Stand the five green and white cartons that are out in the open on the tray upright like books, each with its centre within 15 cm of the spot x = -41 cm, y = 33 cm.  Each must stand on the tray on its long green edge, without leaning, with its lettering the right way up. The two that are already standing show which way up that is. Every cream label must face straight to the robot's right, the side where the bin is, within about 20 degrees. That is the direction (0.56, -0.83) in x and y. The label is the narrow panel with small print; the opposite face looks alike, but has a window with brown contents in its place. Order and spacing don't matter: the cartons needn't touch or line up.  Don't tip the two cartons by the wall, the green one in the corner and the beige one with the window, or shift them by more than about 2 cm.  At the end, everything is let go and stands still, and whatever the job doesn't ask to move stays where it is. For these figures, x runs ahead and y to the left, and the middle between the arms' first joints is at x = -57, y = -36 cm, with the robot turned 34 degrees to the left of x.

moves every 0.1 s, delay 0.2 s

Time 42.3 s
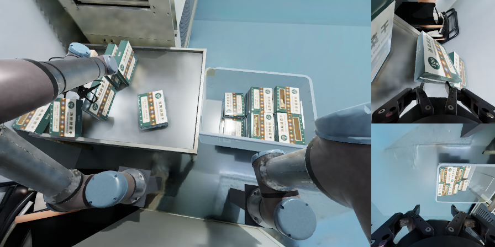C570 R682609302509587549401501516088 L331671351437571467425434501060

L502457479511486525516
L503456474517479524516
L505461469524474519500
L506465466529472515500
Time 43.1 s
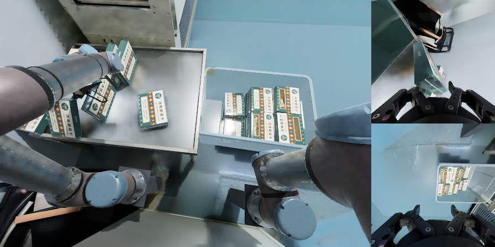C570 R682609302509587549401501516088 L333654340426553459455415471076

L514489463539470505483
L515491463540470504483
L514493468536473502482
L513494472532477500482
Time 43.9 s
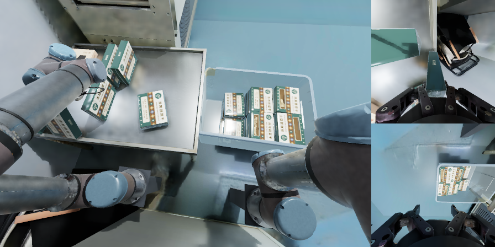C570 R682609302509587549401501516088 L338649324440572465487448416051

L501498499502498499460
L501498500501499500460
L501499500501500500460
hold
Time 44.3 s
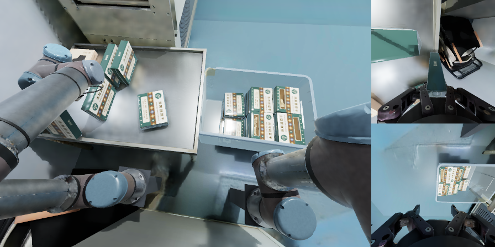C570 R682609302509587549401501516088 L339648323441574467489453413046

hold
hold
hold
hold
hold
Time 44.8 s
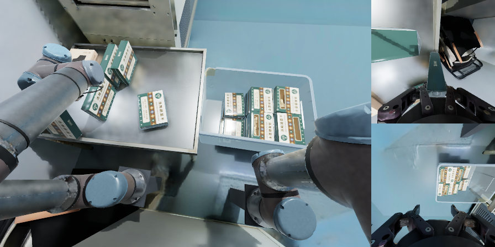C570 R682609302509587549401501516088 L339648323441574468490453412046

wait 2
L500489504
L501478507
L503455517
L506436525
L513419537
L520408545500499499490
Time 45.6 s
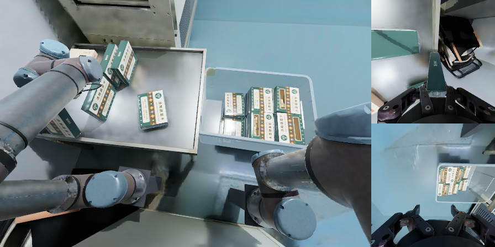C570 R682609302509587549401501516088 L339644324441574468489453412046

L531408552505494496490
L539412557510489492490
L549423558517483487490
L556433559523478483490
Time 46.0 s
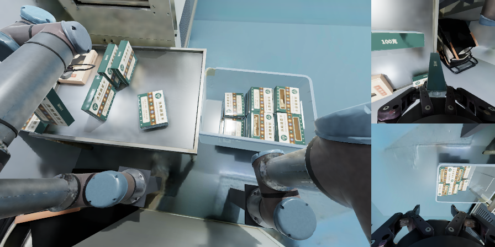C570 R682609302509587549401501516088 L344623335443575468490454412046

L562445556528473479490
L566454554531470476490
L569463550534466473490
L570469547536464471490
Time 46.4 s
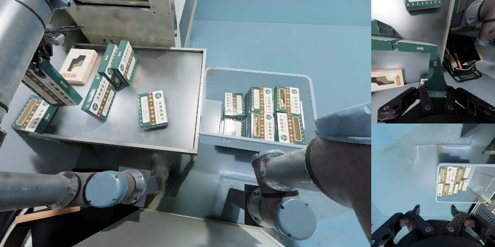C570 R682609302509587549401501516088 L357607348458587474501471404046

L569475543537462469490
L568478540538460468490
L567484537539459467490
L565490534539458466490
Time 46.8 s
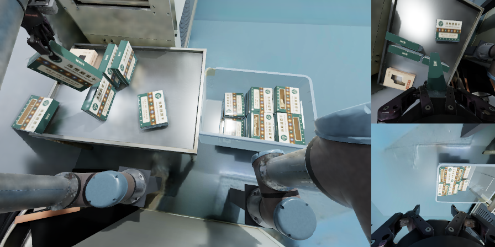C570 R682609302509587549401501516088 L373600360485599493526497403046

L563498532540457465490
L560504529540456464490
L556516527540456464490
L553526524539456465490
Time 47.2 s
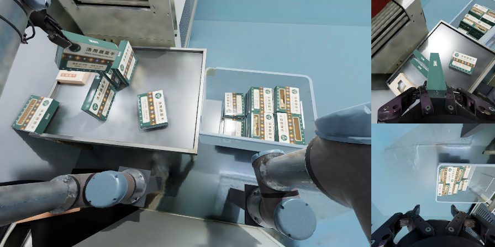C570 R682609302509587549401501516088 L389598369509596525559515421046

L547543521537459467490
L542558518534461469490
L535576515530465473490
L529590512527469476490
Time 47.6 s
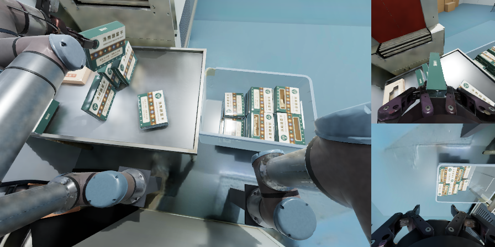C570 R682609302509587549401501516088 L402603376518579559587515453046

L522605509520476481490
L517615506515482485490
L511613502510488490490
L507607499506493494490
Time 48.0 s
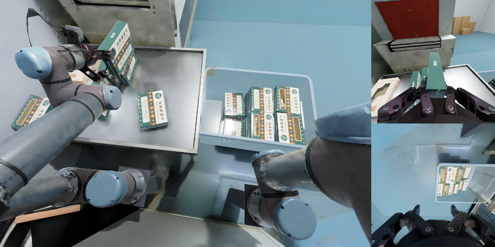C570 R682609302509587549401501516088 L409622380514561578597506478046

L503587497503496497490
L501570497502498498490
L500551498
L500537499
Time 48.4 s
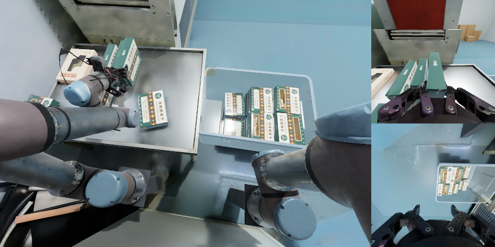C570 R682609302509587549401501516088 L411647381512555583599500485046

L499524499
L499515500
L499509500500500500521
L499505500499500500521
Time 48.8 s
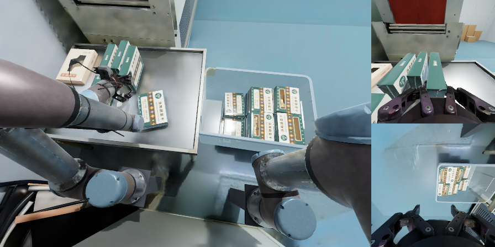C570 R682609302509587549401501516088 L411657380512554583599500486046

L500503500499500500521
L500502500499500500521
L500502500500500500514
hold
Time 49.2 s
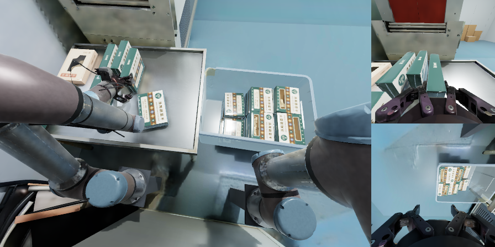C570 R682609302509587549401501516088 L411659380512554583599500486059

hold
hold
hold
hold
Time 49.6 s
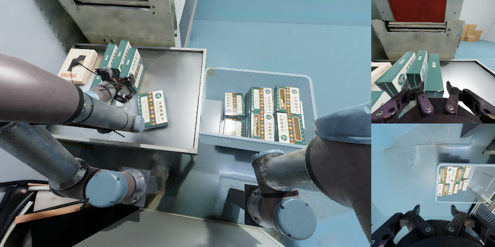C570 R682609302509587549401501516088 L411659380512554583599500486066

hold
L499490495
L498481490
L498471484499502502500
L498464480499505503500
